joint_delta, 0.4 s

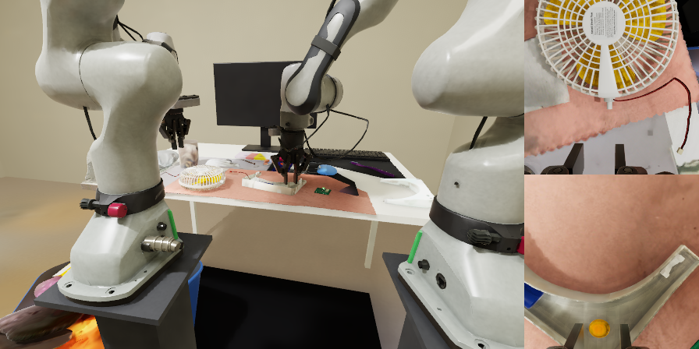R joints 1 19 36 -139 -24 152 34, 374 10 42, 1 0 -100, 40 -92 0, 30. L joints -7 -7 25 -150 3 144 126, 415 425 137, 1 -3 -100, -93 35 -3, 26. Camera -405 -28 333, 93 16 -33, 17 -99 0

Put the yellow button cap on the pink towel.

R509522488505486509510501 L513482496525539456472499
